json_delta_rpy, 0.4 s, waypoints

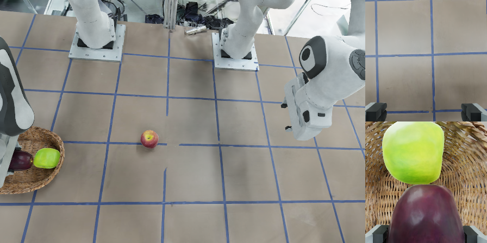R 656 -527 97, 0 -1 -100, 100 1 0, 69. L 523 407 267, -1 0 -100, 100 -3 -1, 77. Camera 809 -25 847, -40 11 -91, 0 99 12

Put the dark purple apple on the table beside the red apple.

{"right": {"position": {"x": -18.9, "y": 56.9, "z": 71.6}, "rotation": {"roll": 0.4, "pitch": -0.4, "yaw": -0.2}, "grip": 0.82}, "left": {"position": {"x": 0.2, "y": 0.0, "z": 0.0}, "grip": 1.00}}
